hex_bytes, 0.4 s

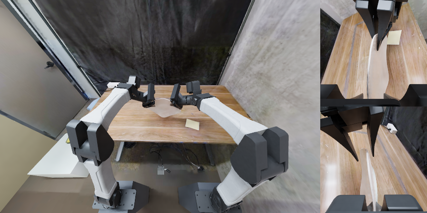R 72 442 435, -74 50 45, 31 -35 89, 3. L -53 437 448, 76 59 27, -2 43 -90, 41. Camera 650, -1 72 69, 100 2 0

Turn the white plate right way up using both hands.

94B87B7127AF7CE9A4FFF7AC7CA79085177568DFFF
